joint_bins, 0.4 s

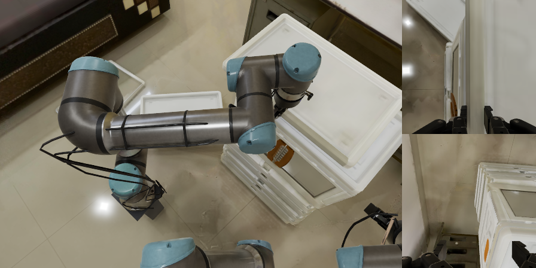R joints 44 -127 110 -96 -70 -41, 378 -371 837, 49 -1 -87, 1 100 0, 87. L joints 41 -91 80 -89 -80 46, 476 28 831, 24 0 -97, 97 -7 24, 25. Camera -7 -60 1572, 31 27 -91, 66 -75 0

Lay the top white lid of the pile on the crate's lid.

128 128 128 128 128 128 253 120 135 141 110 130 120 1
